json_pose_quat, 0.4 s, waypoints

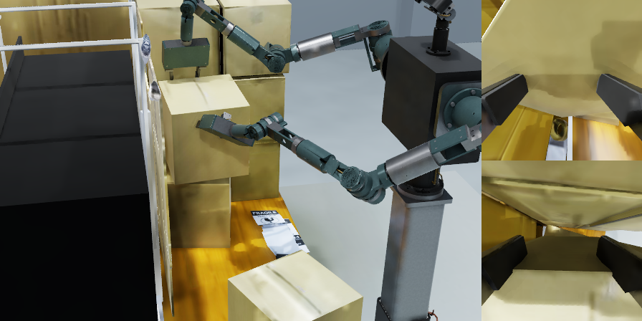R 643 -537 543, 4 -31 -95, -100 -9 -1, 80. L 591 -265 476, 32 -89 -34, -85 -11 -52, 80. Camera 860 1659 1354, -16 -88 -45, -98 19 0
{"right": {"position": [0.643, -0.537, 0.543], "rotation": [0.101, 0.729, -0.666, 0.120], "gripper": 0.080}, "left": {"position": [0.591, -0.265, 0.476], "rotation": [0.182, 0.506, -0.643, 0.545], "gripper": 0.080}}

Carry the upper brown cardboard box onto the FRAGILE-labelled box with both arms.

{"right": {"position": [0.631, -0.471, 0.546], "rotation": [0.083, 0.736, -0.665, 0.097]}, "left": {"position": [0.577, -0.203, 0.483], "rotation": [0.186, 0.501, -0.640, 0.552]}}
